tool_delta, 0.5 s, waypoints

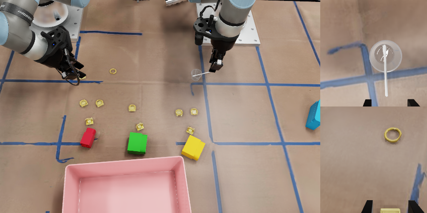R -239 771 572, 52 83 18, 32 1 -95, 36. L 227 719 578, -2 100 0, 14 1 99, 36. Camera 804, 5 87 49, 100 -6 0

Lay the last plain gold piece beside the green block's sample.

R512500495498435505501 L500500500500500500499
